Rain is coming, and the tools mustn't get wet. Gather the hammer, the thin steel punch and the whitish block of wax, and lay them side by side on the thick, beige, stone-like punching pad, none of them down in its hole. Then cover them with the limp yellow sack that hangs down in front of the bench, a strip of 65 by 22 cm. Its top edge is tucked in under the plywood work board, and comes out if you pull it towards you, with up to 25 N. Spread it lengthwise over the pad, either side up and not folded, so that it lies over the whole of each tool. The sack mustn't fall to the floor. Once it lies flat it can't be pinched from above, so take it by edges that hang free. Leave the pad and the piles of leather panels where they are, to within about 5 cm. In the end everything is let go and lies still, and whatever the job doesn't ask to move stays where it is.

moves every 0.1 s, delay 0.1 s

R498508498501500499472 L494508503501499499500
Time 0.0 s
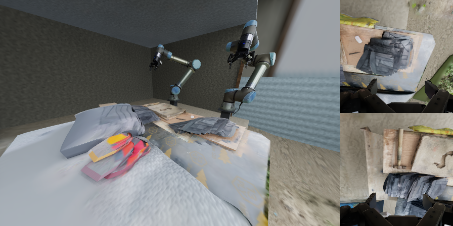C522 R446489572468588464577502436087 L617491431470588463578500438088

R496516495502500498472 L488517506503497499500
R493533490505500496474 L475534512506495497500
R490544486506501494489 L467545515507493496500
R488556483508501493500 L458554519509492495500
R486559482508501492500 L457556519509491496500
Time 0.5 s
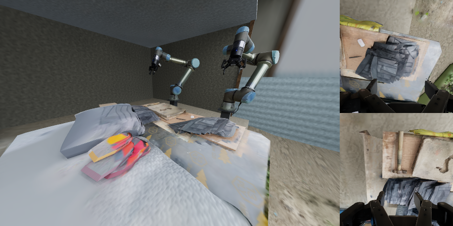C522 R443501568473591470576501435060 L608504436476592468582502443088

R486561481509500492500 L456558520510491496500
R486561481508501492500 L457558521509491496500
R487562481508501492500 L457557521509491495500
R487562482508501492500 L456557521509491495500
R486562481509500492500 L456558521510492495500
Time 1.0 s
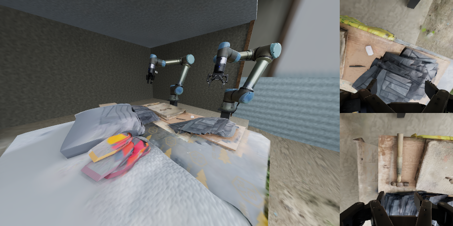C522 R437525560483597481576501435060 L591527444485596478589503455088

R486561481508500493500 L457558521510492495500
R486561481507501494500 L459560520509492496500
R486560481506501494500 L460560519508492496500
R487561481506501495500 L462563518507493497500
R486560481506500495500 L464564517507494496500
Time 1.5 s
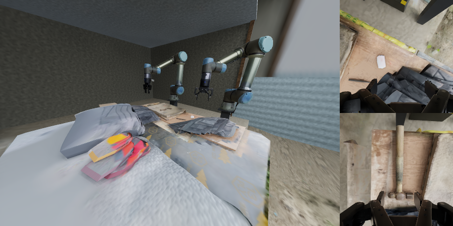C522 R430557551495600494575500434060 L570557454496600492595502469088

R486555482504500497500 L469563515506495497500
R487552483503500497500 L472561513505496497500
R491539487 L480547510503497499500
R493529490502500498500 L485537508502498499500
R496513495 L493517504
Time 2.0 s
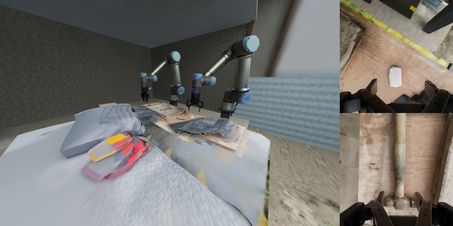C522 R425579544500600499575500434060 L557583460500600499597500476088

R498506498 L497508502
hold
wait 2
R500508500 L499504500
R501515500 L499510500500499500500
R502526499 L499517500500498500500
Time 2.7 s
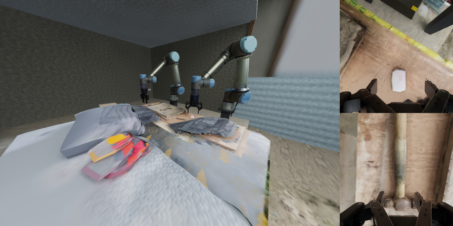C522 R424582543500600500575500434060 L556587460500600500597500476088

R502531499 L500521501
R502527499 L501518501
R501520500 L501514501
R501509500 L501508500
R500505500 L501505500
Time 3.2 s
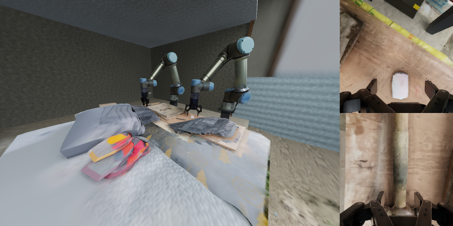C522 R425593543500600500575500434060 L556594460500600500598500478088

L501502500
hold
hold
R500500500500500500460 L501501500500499500460
R500500500500500500460 L501500500500499500460
R500500500500500500460 L500500500500499500460
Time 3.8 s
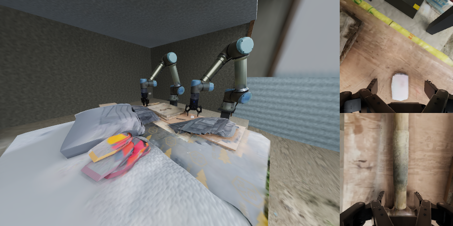C522 R425594543500600500575500434058 L556595460500600500598500478087

R500500500500500500460 L500500500500500500460
R500500500500500500471 L500500500500500500460
R500500500500500500478 L500500500500500500460
R500500500500500500478 L500500500500500500470
R500500500500500500478 L504497501500500499470
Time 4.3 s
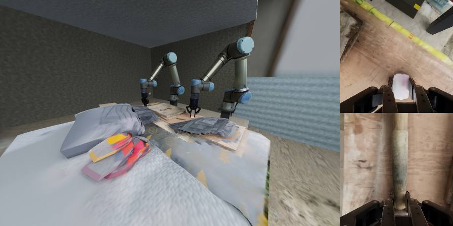C522 R425594543500600500575500434022 L556594460500600500598500479031

L502499500500500500470
L501497500
hold
hold
hold
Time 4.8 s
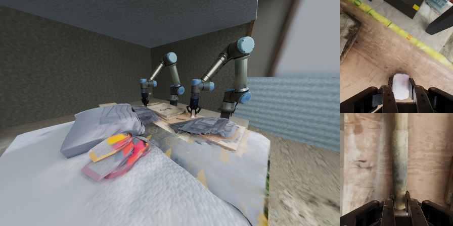C522 R425594543500600500575500434022 L557593461500600500598500478031

R500492500 L499489501500502500490
R500483500 L499479501500504500490
R500468500500501500490 L492468504500520500490
R500459499500503501490 L487465508500535500490
R504453498500512501490 L482466511500548500490
R509453498500520501490 L482470512500550500490
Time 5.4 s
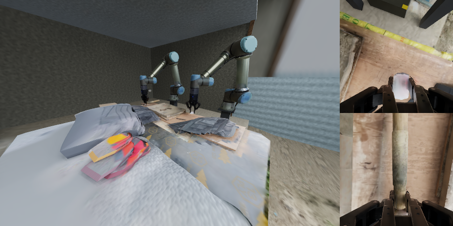C522 R425583543501600501573500431022 L554582462501600500587499451031

R515461498499529500490 L479477513500551500490
R518468498499533500490 L477481515500551500490
R521479497500537500490 L474487517500551500490
R523485498500537500490 L473492518500552500490
R524492498500537501490 L471496518500552500490
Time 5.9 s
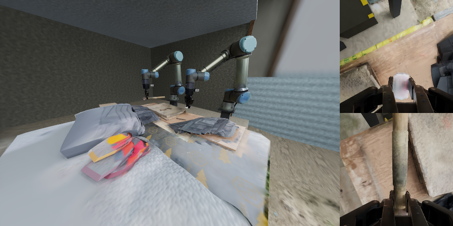C522 R432569542501600500538500408022 L545573468500600499532499405031

R525494498500536501490 L470498519500552500490
R525497497500536500490 L468501520500551500490
R525497498500536500490 L467503521500551500490
R525499498500537500490 L463510524500546499490
R526499498500537500490 L459516527500541499490
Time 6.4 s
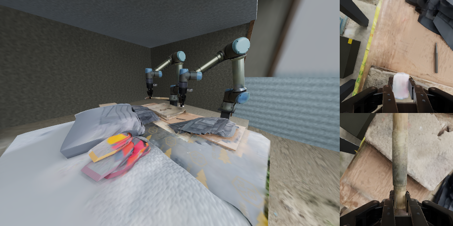C522 R443567541500600500481500402022 L531572477499600499452499412031

R525499498500537500490 L468526521500523499490
R525499498500536500490 L481532512500509500490
R520499498500529500490 L494528504
R516499499500522500490 L498521502
R509499499500511500490 L500509500
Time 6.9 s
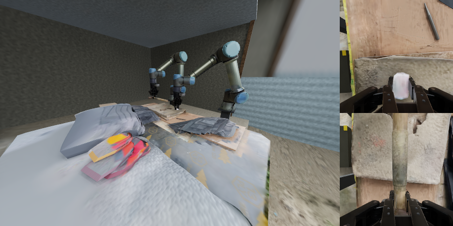C522 R454567540500600500429501430022 L519583484500600500425500434031

R504499499500505500490 L500505500
hold
hold
hold
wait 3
L500490500500500500527
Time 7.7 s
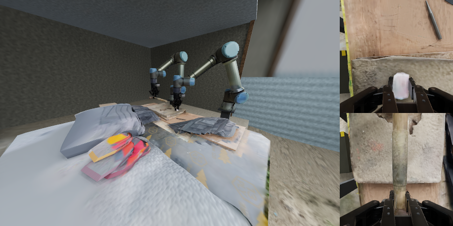C522 R456567540501600500424501435022 L519585484500600500425500434031

L500479500500500500527
R506501493 L503468481500492500527
R512503486 L506466462500485500518
R523506473 L510479440500475500506
R529507465 L511493433500473501500
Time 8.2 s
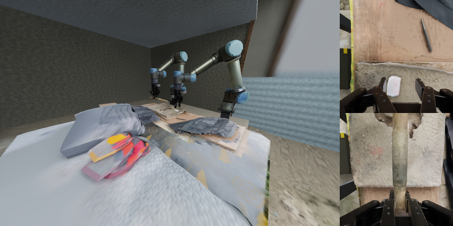C522 R459567536501600500424501435022 L521576476501600500433500426058

R533511461 L512515432501474501500
R532514463 L511527436501478500500
R525522470 L508541456501488500500
R520527476 L504547474500495500500
R512532486 L502540492
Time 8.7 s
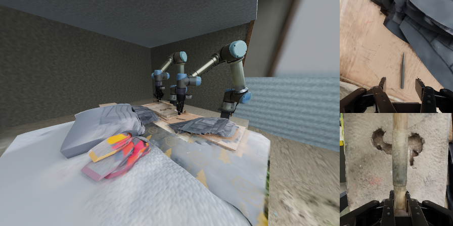C522 R472574521500600500424500435022 L525585449500600500460500408058

R509532491 L502528496
R504526497 L501512499
R503519499 L501506499
R501510501
R501505501
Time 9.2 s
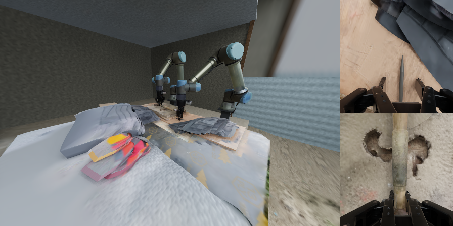C522 R474585517500600500424500435022 L525594448500600501460501408058

hold
hold
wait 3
R501493501500500500540 L500499500500500500460
R500485501500500500540 L500498500500500500460
R500468502500496500540 L500498500500500500460
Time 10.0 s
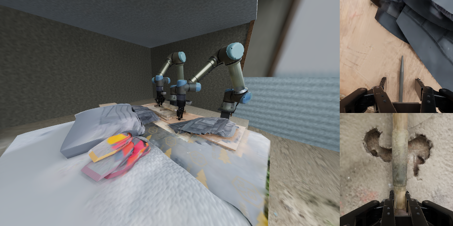C522 R475584518501600500424501435026 L525594448500600500460501408048

R499456502500493501540 L500498500500500500461
R499457509499479501532 L500498500500500500476
R498467516499467500520 L500498500500500500486
R498480521500457500508 L499498500500500500493
R498485522500457500500 L499498500500500500493
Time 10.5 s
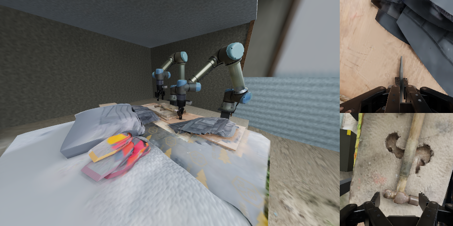C522 R474569522500600500446500416075 L525594448501600500460501408008

R499491523500458500500 L499499500500500500493
R498492524500458500500
R499494523500458500500
R498495523500458500500
R499496524499458500500 L499491501
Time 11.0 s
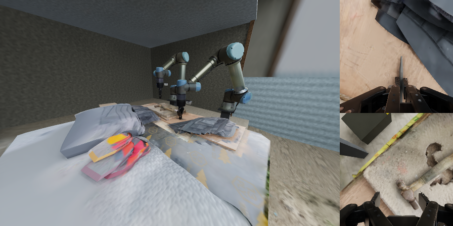C522 R474565532500600500511500401075 L525594448501600500460501408008

R499497524498458501500 L499483501
R499497525496458502500 L492466506500506500493
R498498525494459502500 L486457511500512500493
R498498526491459502500 L473452520500520500493
R498499526489459502500 L467456526500523500493
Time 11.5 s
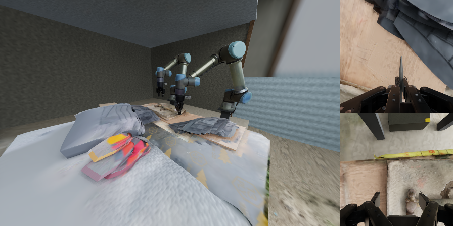C522 R473564542500600496566497425075 L523584450501600500454501411008

R499499527486460502500 L456472534500525500493
R499500527484461502500 L451487538500524500493
R499500527482463502500 L452511537500517500493
R499501528481463502500 L457524534500510500493
R499500527481466501500 L474533521500504500493
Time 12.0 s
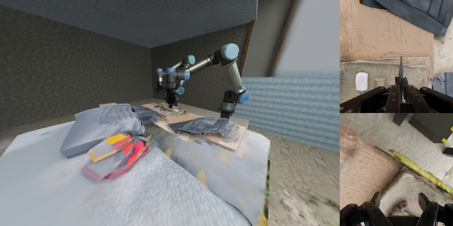C522 R473563555507596472598489486075 L502574466500600500426500433008

R499500524482468501500 L487533511
R499500518487477500500 L499526502
R500501513491483500500 L500520502
R500500506496492500500 L501510501
R499499502498497501500 L501506501
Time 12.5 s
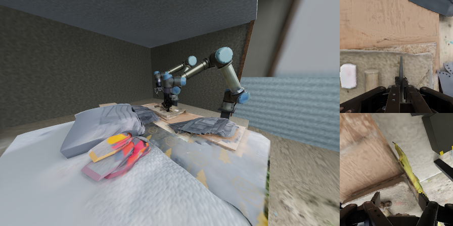C522 R473564564521588457596491528075 L497584469500600500424500435008

L501503501
L501503501
L501503501
L501502501
hold
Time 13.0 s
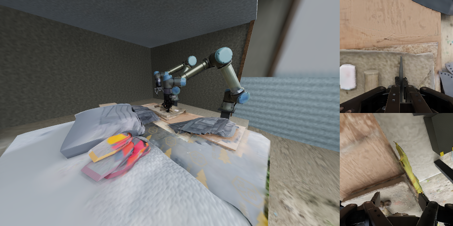C522 R472564565521588456595492529075 L497585470500600500424500435008

hold
hold
R501502503496498498500 L500490500500500500540
R502504506492497497500 L500480500500500500540
R504508513485494494500 L509461500502498502540
R506510517480493492500 L518449500504497505540
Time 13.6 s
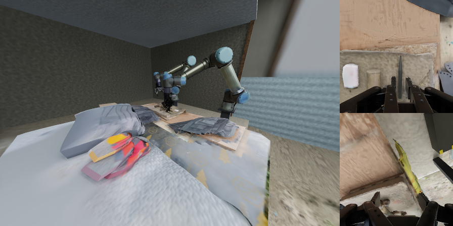C522 R473565566524584451594492532075 L497582470500600501424501435027

R507514523475491490500 L542455499508494509540
R508516524473490490500 L557469499510493511540
R508522529473490490500 L570485499512492513530
R509526533473490490500 L570491500512492513518
R509538538475491490500 L571496500512492513505
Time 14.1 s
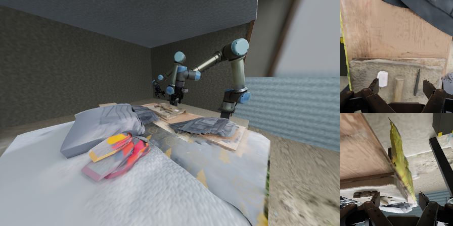C522 R476571575541558430588494547075 L516568470488598512429500429083

R508547540477492490500 L571496500512492513500
R507556531480495489500 L571496500512492513500
R508559521482498488500 L571497499511492512500
R508560505484500487500 L570496500511492512500
R505559499486500487500 L571497499511492513500
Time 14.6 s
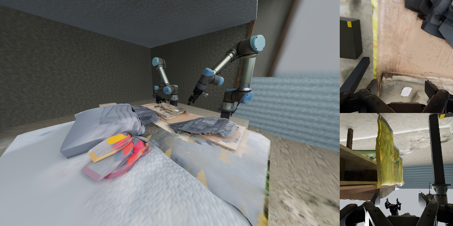C522 R480595590556520420582498557075 L552567470464589529440502420088

R496542479490501488500 L571497499512492513500
R487526465494502490500 L571499499512492513500
R491510456498502494500 L570504498512492513500
R499506460499501496500 L569509496512492513500
R512502466 L565521491511492513500
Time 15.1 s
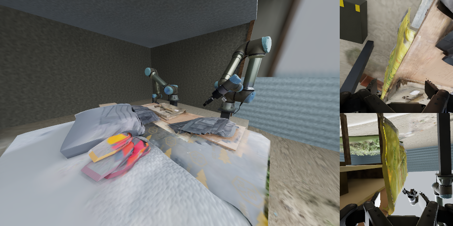C522 R478610578556501417583492555075 L585567470444573539450507414088

R518501471 L561529488511492513500
R520500477 L551543488510493511500
R518500479 L542550489510494509500
R510500488 L525560495507496505500
R505500495 L513562498505496502500
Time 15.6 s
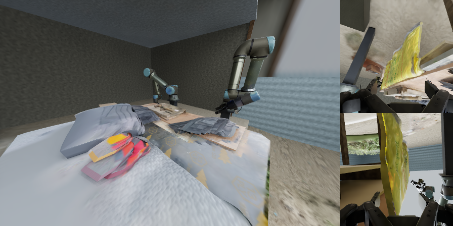C522 R484610567555501417583491555075 L609585465428555542458514410088

L503564502503498499500
L502564501503498499500
L495561499504498498500
L489558497505497498500
L472537491507496496500
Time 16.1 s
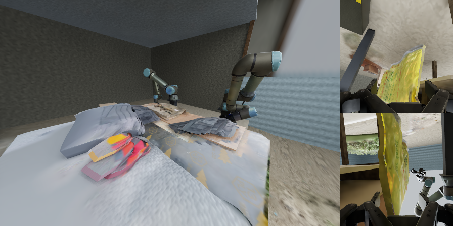C522 R485610566555500417583491555075 L610614465427553543462520410088

L461519486508496494500
L456502494507497495500
L461500505505498496500
L469497517
L473497520
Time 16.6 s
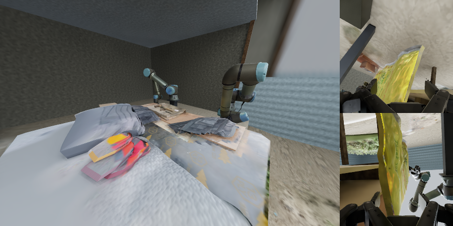C522 R485610566556500417583491555075 L594620464429554545468531411088

L479496521
L481497520
L489498511
L495500505
hold
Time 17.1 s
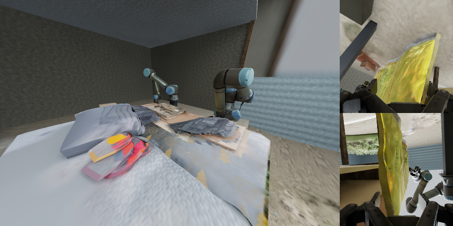C522 R485610566556500417583491555075 L585619472429554545468532411088

hold
hold
R500500500500500500460 L500500499500500500460
R500500500500500500460 L500500499500500500460
R500500500500500500460 L500500499500500500460
R500500500500500500460 L500499499499500501460
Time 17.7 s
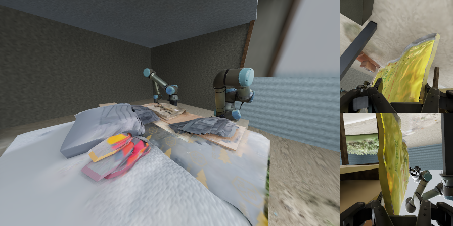C522 R485610566556500417583491555051 L586620472429554545468532411063

R500500500500500500460 L500499499499500501460
R500500500500500500468 L500499500500500500460
R500500500500500500482 L500500501501500500470
R499500499500500500495 L500500500500500500486
R499500499500500500495 L500500500499500500495
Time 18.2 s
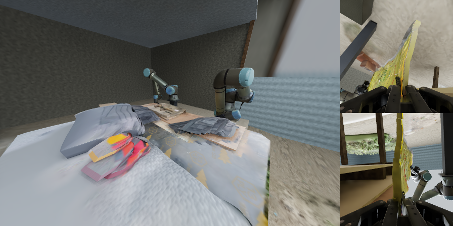C522 R485610566556500417583491556004 L585619472429554545468532411005

R499500499500500500495
hold
hold
hold
hold
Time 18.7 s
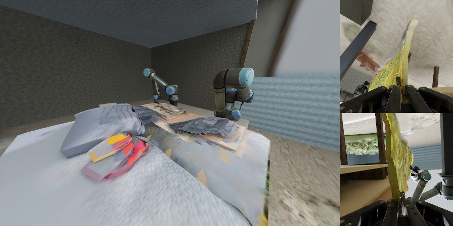C522 R486610566556500417582491556004 L585619472429554545468531411004

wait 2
R504503503500500499495 L503503505500502502497
R509506508501498498495 L507505510500504504497
R514510514502497498496 L512509515499505505497
R516510516503497498496 L514510515498505504497
R517511517503498497496 L516512516498504504497
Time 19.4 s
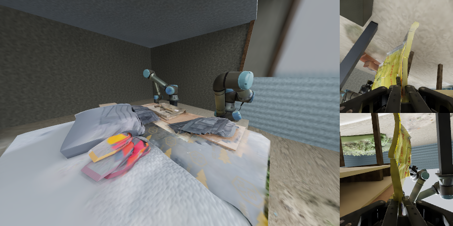C522 R489612569558500419581488558004 L588621475428551547463529412004

R516512518503498497496 L516512515498504504497
R515510516502498497496 L515511514498503503497
R512510515502498498496 L514510512498503502497
R509504508 L508505508
R504502503 L504502504
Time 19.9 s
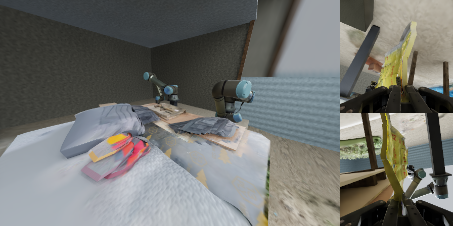C522 R495617576561501420578483560004 L594626481429550550456524413004

hold
hold
hold
hold
hold
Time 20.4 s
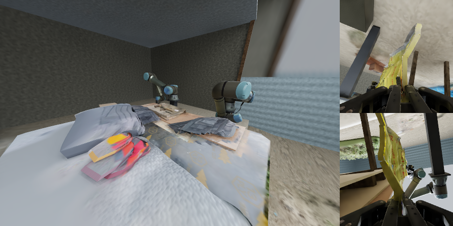C522 R496617577561500421578482560004 L595626482429549550456524413004

hold
hold
hold
hold
hold
